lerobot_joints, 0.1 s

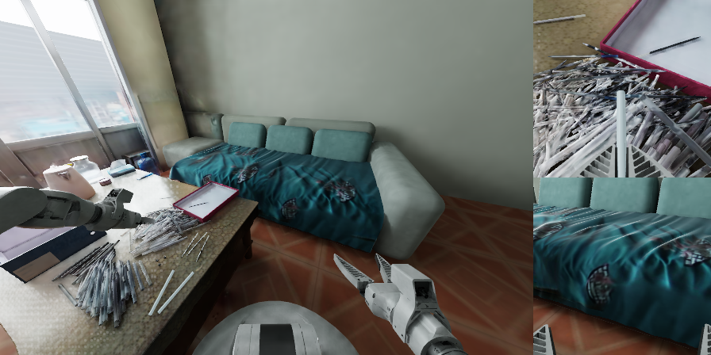R joints -128 4 7 -162 4 -16 6, 333 -257 133, 93 0 -37, 0 -100 0, 119. L joints 67 68 -31 -101 -71 66 -1, 531 532 95, 63 -2 -78, -1 -100 2, 7. Base. Camera 37 23 593, 87 0 -49, 0 -100 -1
{"right_j1.pos": -128.3, "right_j2.pos": 3.6, "right_j3.pos": 7.2, "right_j4.pos": -162.2, "right_j5.pos": 4.2, "right_j6.pos": -15.9, "right_j7.pos": 5.6, "right_grip.pos": 99, "left_j1.pos": 67.2, "left_j2.pos": 67.8, "left_j3.pos": -30.6, "left_j4.pos": -101.3, "left_j5.pos": -70.8, "left_j6.pos": 66.2, "left_j7.pos": -1.2, "left_grip.pos": 6, "forward.pos": 0.0, "left.pos": 0.0, "turn_left.pos": 0.0}

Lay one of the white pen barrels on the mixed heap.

{"right_j1.pos": -128.3, "right_j2.pos": 3.6, "right_j3.pos": 7.2, "right_j4.pos": -162.2, "right_j5.pos": 4.2, "right_j6.pos": -15.9, "right_j7.pos": 5.6, "right_grip.pos": 99, "left_j1.pos": 63.1, "left_j2.pos": 72.7, "left_j3.pos": -22.1, "left_j4.pos": -95.0, "left_j5.pos": -71.7, "left_j6.pos": 61.3, "left_j7.pos": -3.8, "left_grip.pos": 0, "forward.pos": 0.0, "left.pos": 0.0, "turn_left.pos": 0.0}
